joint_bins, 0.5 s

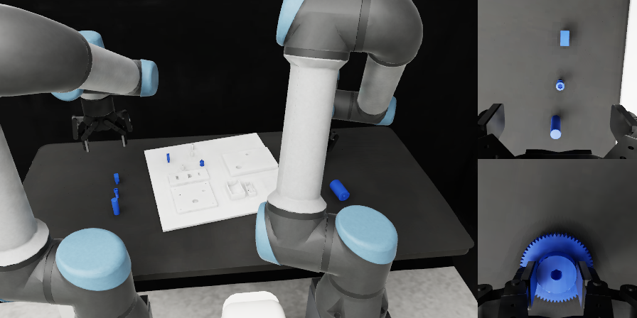R joints -202 -70 120 -140 -90 -31, 510 -306 32, 0 0 -100, 17 -99 0, 31. L joints -192 -91 120 -119 -90 -22, 454 290 166, 0 1 -100, 16 -99 -1, 85. Camera -576 66 824, 81 -10 -58, -13 -99 0

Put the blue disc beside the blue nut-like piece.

128 128 128 127 128 128 144 128 128 128 128 128 128 255
